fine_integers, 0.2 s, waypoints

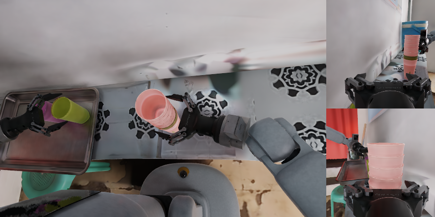R 289 -43 166, 32 93 -16, 94 -33 0, 101. L 326 265 180, 36 -92 -18, -93 -37 -1, 101. Camera 132 -211 715, 29 26 -92, 1 -96 -26
28879,-4271,16592,-15879,-11340,-13528,10075,32597,26528,18028,16330,-11215,13715,10141

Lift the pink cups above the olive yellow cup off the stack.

28951,-4344,16387,-15879,-11340,-13528,10166,31288,20083,18284,15586,-11921,12961,10180
